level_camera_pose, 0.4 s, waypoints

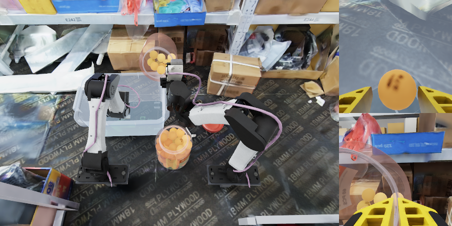R 12 587 559, -2 -9 100, 100 1 2, 3. L -372 963 612, -77 45 46, 48 -6 87, 46. Camera 1011, 0 86 50, 100 0 0
R503647390498491600600501502003 L407741403423545546548494587046

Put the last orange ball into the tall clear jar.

R503647390498491600600501502000 L406742404423545545548494587047
